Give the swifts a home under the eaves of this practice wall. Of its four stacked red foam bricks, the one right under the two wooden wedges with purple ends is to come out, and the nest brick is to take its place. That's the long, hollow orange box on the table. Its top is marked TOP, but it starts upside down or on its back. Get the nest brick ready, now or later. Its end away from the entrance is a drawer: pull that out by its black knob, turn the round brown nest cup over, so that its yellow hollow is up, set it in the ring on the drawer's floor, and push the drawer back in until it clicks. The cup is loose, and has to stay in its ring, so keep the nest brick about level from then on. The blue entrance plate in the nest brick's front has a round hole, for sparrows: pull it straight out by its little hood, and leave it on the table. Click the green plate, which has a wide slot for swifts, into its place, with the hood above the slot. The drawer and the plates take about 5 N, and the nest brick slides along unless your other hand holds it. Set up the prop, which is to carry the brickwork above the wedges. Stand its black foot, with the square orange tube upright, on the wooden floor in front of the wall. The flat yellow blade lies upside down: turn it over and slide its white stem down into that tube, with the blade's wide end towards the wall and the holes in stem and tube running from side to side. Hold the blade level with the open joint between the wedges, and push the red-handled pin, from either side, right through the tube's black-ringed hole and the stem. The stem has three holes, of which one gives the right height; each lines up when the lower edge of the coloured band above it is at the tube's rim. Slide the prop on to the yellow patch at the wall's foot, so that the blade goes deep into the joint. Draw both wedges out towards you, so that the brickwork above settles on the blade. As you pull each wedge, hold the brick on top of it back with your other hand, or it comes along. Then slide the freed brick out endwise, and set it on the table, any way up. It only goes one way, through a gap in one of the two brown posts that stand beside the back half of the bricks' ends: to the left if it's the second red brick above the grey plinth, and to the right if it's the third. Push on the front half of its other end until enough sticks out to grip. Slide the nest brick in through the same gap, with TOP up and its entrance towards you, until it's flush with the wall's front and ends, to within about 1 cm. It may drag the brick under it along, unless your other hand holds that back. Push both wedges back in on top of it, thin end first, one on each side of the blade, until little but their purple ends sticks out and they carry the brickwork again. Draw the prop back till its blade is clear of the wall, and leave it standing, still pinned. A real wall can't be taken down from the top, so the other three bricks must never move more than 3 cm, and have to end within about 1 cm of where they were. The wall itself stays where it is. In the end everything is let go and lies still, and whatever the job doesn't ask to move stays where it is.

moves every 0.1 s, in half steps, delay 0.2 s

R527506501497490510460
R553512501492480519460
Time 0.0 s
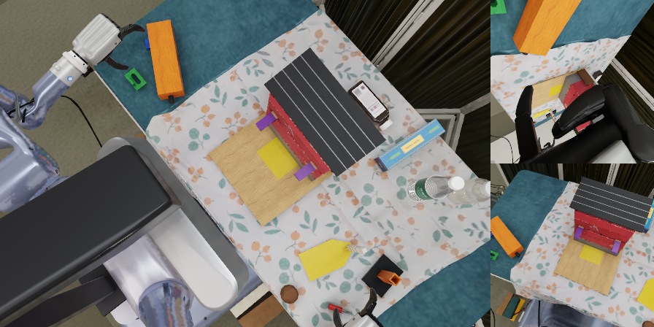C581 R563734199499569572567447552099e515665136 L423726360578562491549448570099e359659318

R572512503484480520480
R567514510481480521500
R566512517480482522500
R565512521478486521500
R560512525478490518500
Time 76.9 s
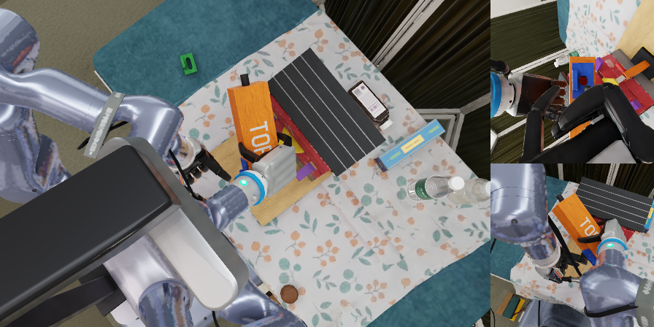C581 R504696291461544581592525530076e504613211 L485695272591541491465586538033e419603295

R500496503
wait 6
Le494486472
Le491474444
L504496501e490474433
L504496498e492476427
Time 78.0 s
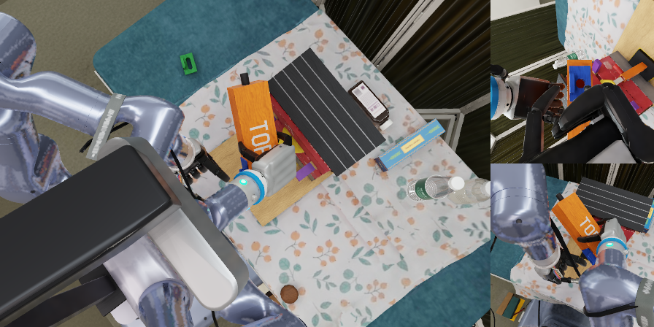C581 R504696291461544581592525530076e504613211 L484696273590543491463585538033e419601290

L506494489e494480421
L511488483498502493500
L513486480498504493500
L508488486499506494500
L506492492
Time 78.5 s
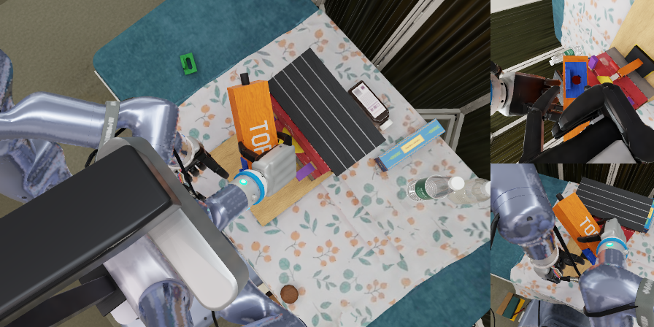C581 R504696291461544581592525530076e504613211 L484697273590543492462585537033e418598281

L504496498
L501500506
L499500507
L499500504
hold
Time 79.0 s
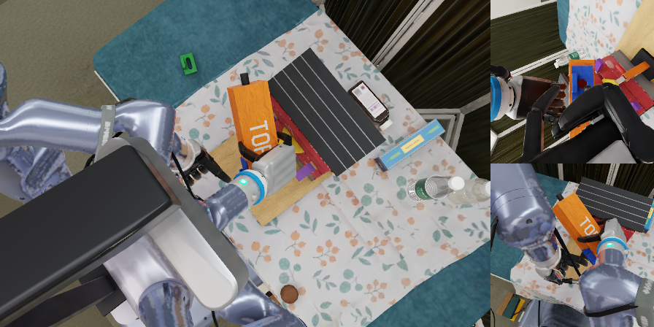C581 R504696291461544581592525530076e504613211 L485696272591542491465586538033e418598279

hold
hold
L516506502498500493500
L530512501498502486500
L522510502500502490500
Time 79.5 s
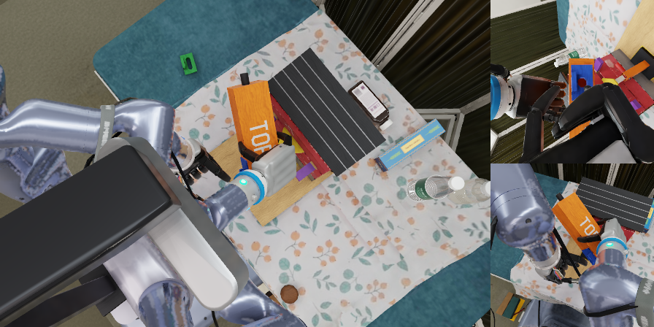C581 R504696291461544581592525530076e504613211 L487696272592538490468587537033e418598279

L517508504500502490500
L520510503500502487500
L517508504500502490500
L515506504
L515506504
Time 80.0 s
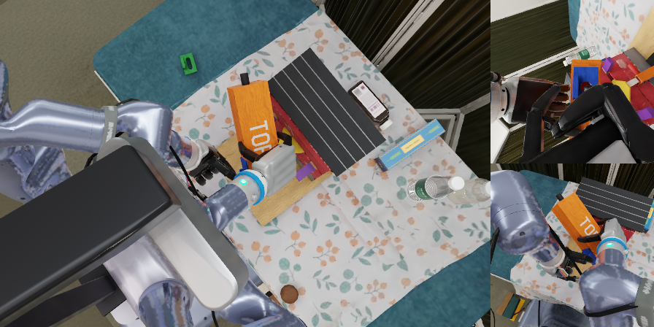C581 R504696291461544581592525530076e504613211 L492698272595530488476589538033e419598279

L516502502
L512500502
L510502503
L512504502
L510502500
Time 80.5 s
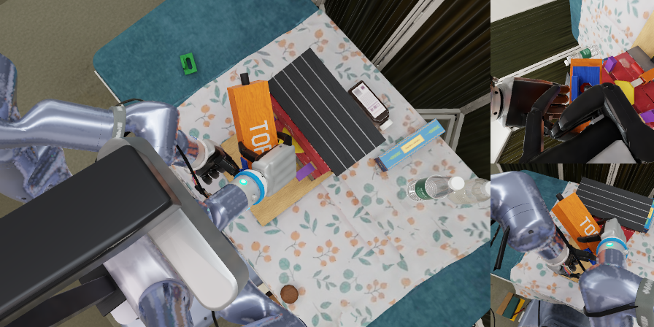C581 R504696291461544581592525530076e504613211 L494699272595530488476589538033e421599279

L504500501498498499470
L502498501498498499470
hold
hold
hold
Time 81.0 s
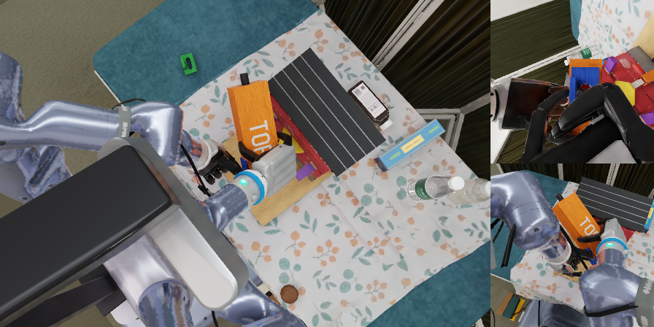C581 R504696291461544581592525530076e504613211 L496700272595530489477590538008e422599279

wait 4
L497500498
L493498497
L490498497
L487498494
L487500494
L488500496
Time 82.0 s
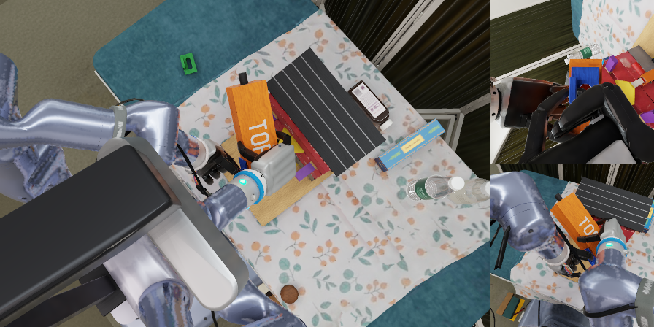C581 R504696291461544581592525530076e504613211 L494699272595529489476590537008e421599279

L494500498
hold
hold
hold
L475494496503502500496
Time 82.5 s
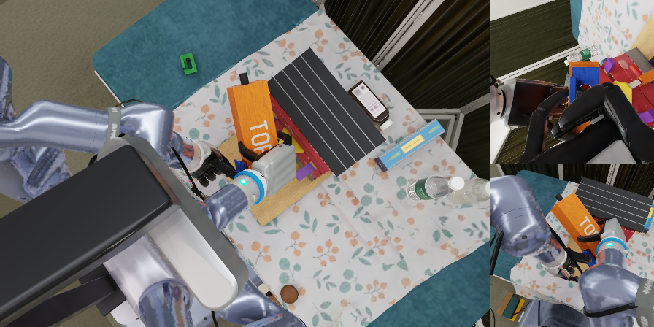C581 R504696291461544581592525530076e504613211 L492699271595529489476590537008e418598279

L450490488502504501496
L446500503507512508496
L459508526511518512496
L468516546516524515496
L472520557517526517496
L474522561516526518496
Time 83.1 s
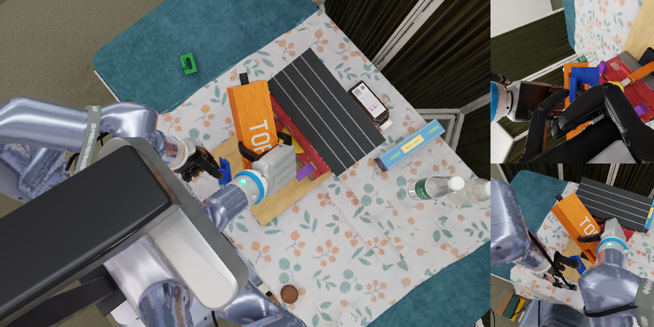C581 R504696291461544581592525530076e504613211 L482699274590537479476585547008e415597281

L473522563516526518496
L474522564516526518496
L474522564516526518496
L476524565516526518496
L476524565517528521496
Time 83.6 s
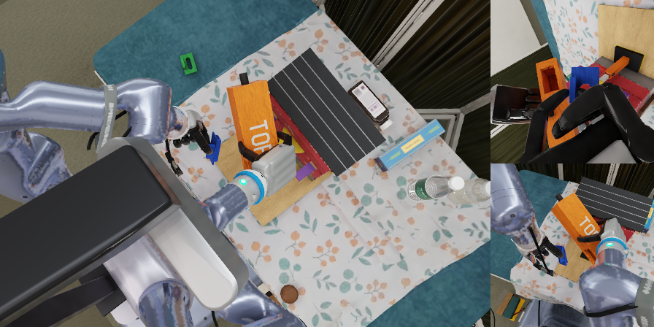C581 R504696291461544581592525530076e504613211 L475705292574556463479572566008e420600284

L476524565517528521496
L476524565516528518496
L475526567516528518496
L479526568516528518496
L489516540508516512496
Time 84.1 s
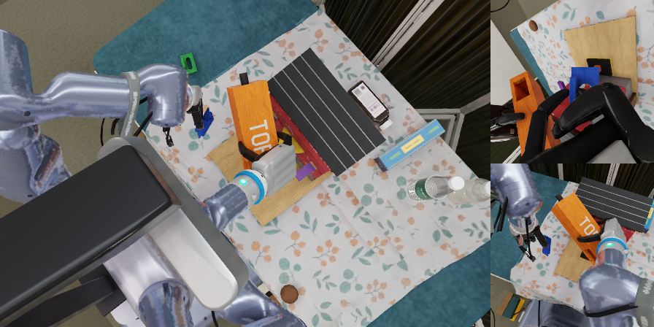C581 R504696291461544581592525530076e504613211 L469711306554571455486560579008e426603287

L489516540508516512496
L483524553513524516496
L488518541510516510496
L489518540508518512496
L486524556513524516496
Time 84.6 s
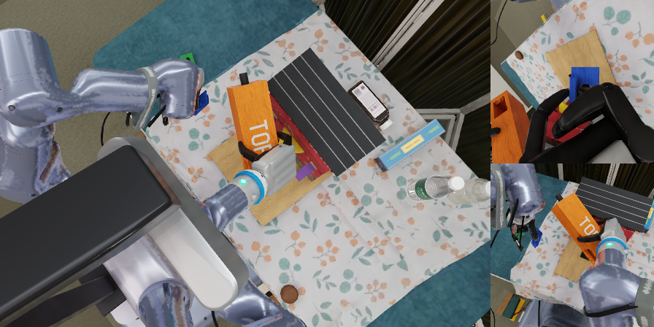C581 R504696291461544581592525530076e504613211 L465715318538581455494551586008e432606288

L489520542510516510496
L489520540508518512496
L488528554510524516496
L489522542508518512496
L490522541510518510496
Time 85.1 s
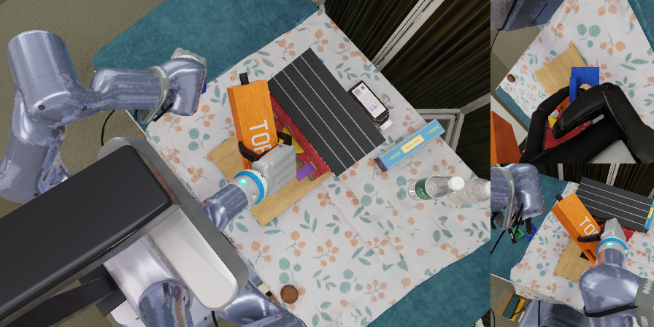C581 R504696291461544581592525530076e504613211 L462721330519588457506543590008e437610290

L489530552513524516496
L486524540510518513496
L490524541508518512496
L490532554512524514496
L492528542508518512496
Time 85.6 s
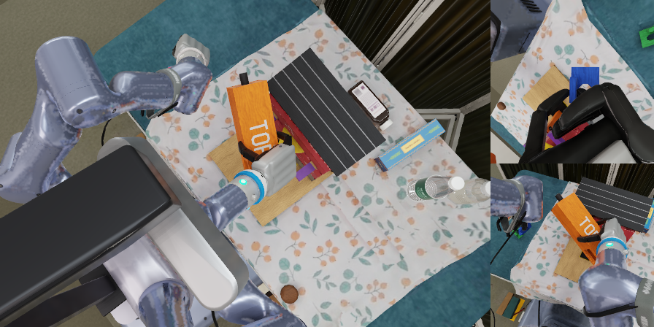C581 R504696291461544581592525530076e504613211 L460726341504593463517536592008e444617290

L493528541510520513496
L496534553514524514496
L494528539510520513496
L496530540510520513496
L499540553513524513496
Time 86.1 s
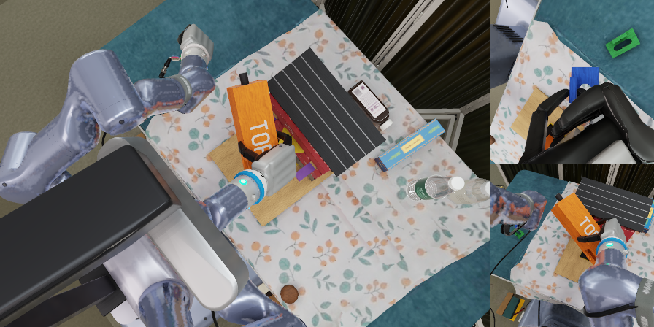C581 R504696291461544581592525530076e504613211 L459734352487595473530530591008e452626290

L496534540510520513496
L499534540512520514496
L504542549516524512496
L497538539511520512496
L499536540513522513496
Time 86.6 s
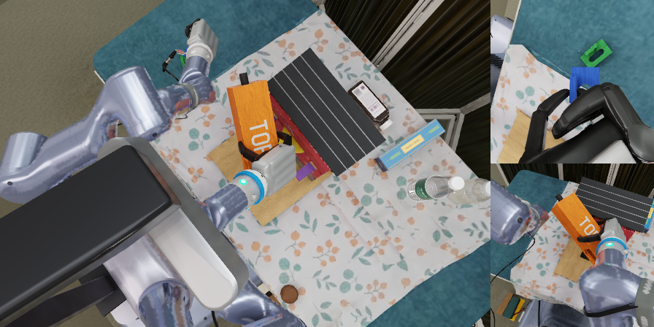C581 R504696291461544581592525530076e504613211 L460743364476596487543522587008e458639290

L506542551517526511496
L500536536512520510496
L500538536515520510496
L507544546519526508496
L501536531512520507496
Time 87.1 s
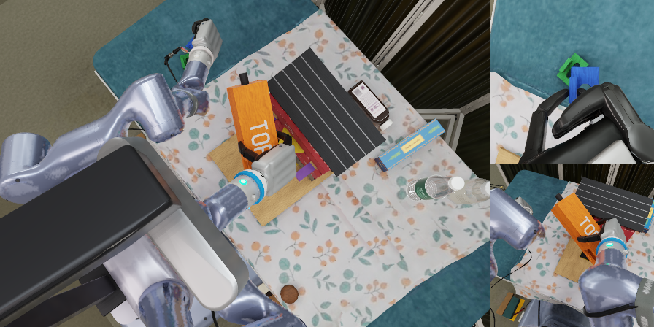C581 R504696291461544581592525530076e504613211 L461752374468595504557515581008e459655294

L499536530513520506496
L504540537516524505496
L497536520509518505496
L499530514506512502496
L503528515509512502496
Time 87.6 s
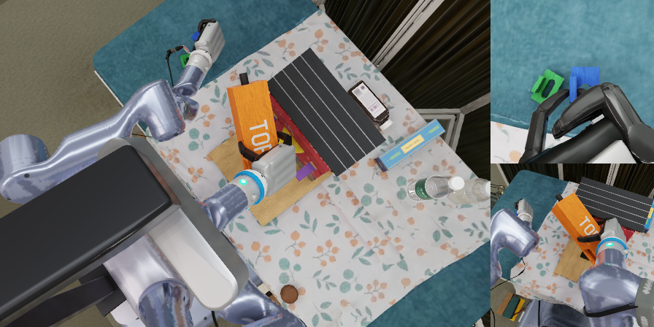C581 R504696291461544581592525530076e504613211 L461763383466592521571510570008e456672298

L497534510506510502496
L496528505503504502496
L500520503
L501518498
L498518499
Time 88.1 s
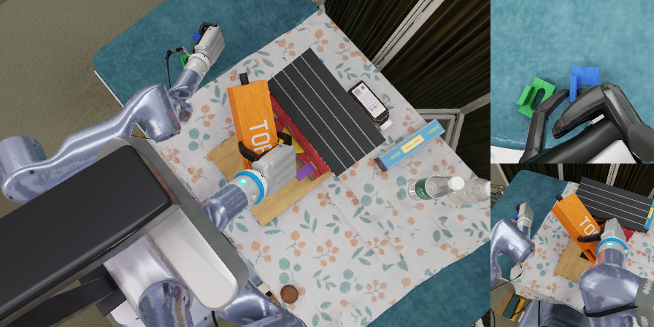C581 R504696291461544581592525530076e504613211 L461768385466590527574508567008e453680300

L498514499e489508514
L498514499e488506516
L500514500
L502512501
L500510497
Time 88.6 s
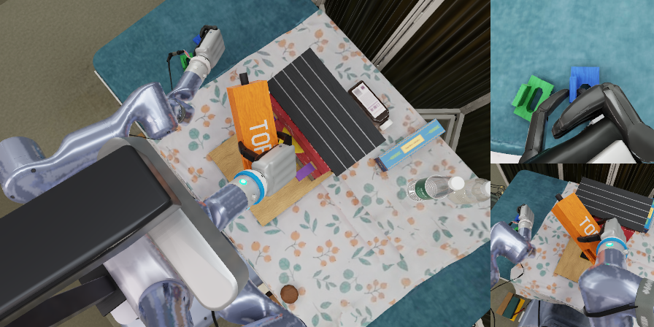C581 R504696291461544581592525530076e504613211 L461771385466590527574508567008e451682301

L498504499
L498502499
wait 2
L498502499500502500526
L498502499500502500526
L498502499500502500516
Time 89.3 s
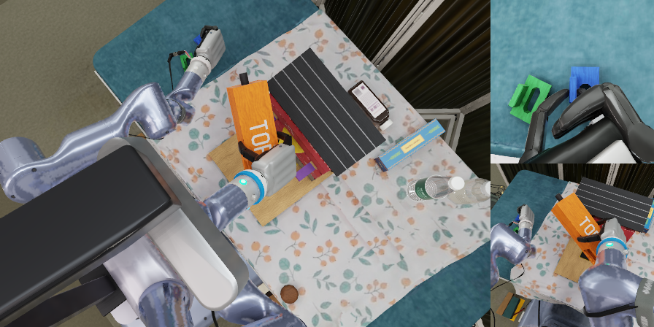C581 R504696291461544581592525530076e504613211 L461772385467590527574508567010e450683301

L500502500500500500506
hold
hold
hold
L500476500
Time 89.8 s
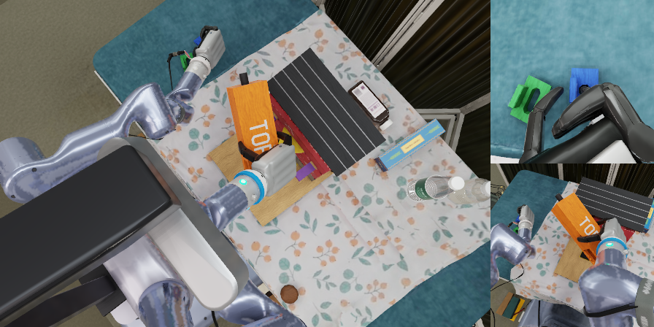C581 R504696291461544581592525530076e504613211 L461773385467590527574508567023e451682301

L500450500
L497446495503508500500
L490460484503516500500
L474480472500522503500
L471482469502526501500
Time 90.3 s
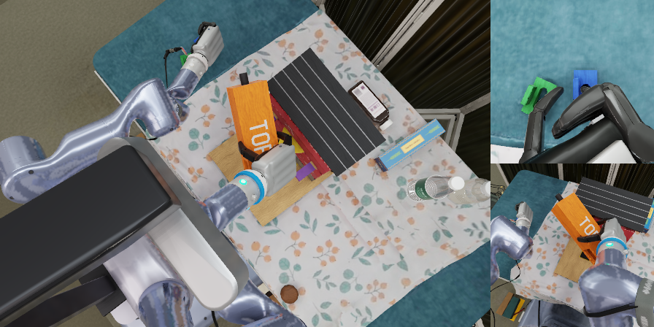C581 R504696291461544581592525530076e504613211 L459765382468591528577508563023e453677301

L469490468502528501500
L470496471500526503500
L476502473500522503500
L488500486502512501500e497524488
L490500487500508500500e500524484
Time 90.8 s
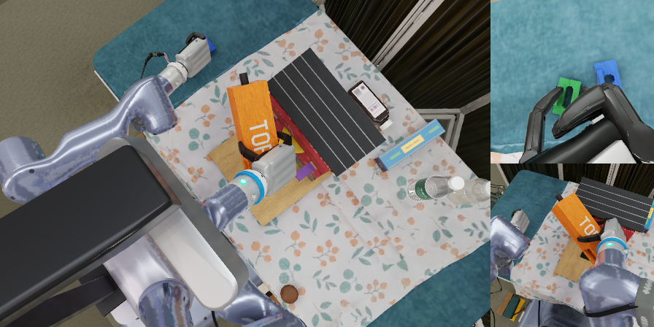C581 R504696291461544581592525530076e504613211 L452763375475590534589508545023e451679302

L492496488502510501500
L489498488502510501500
L489500488500510500500
L489500488500510500500
L489500488500508500500e494524488
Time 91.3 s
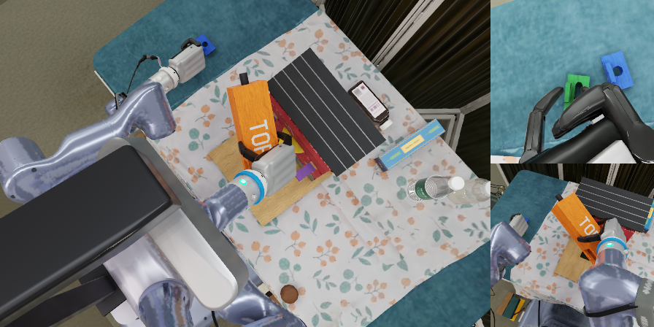C581 R504696291461544581592525530076e504613211 L449763372478590536592508538023e450684301

L490502490500508500500e496526486
L494500495503506502500
hold
hold
hold
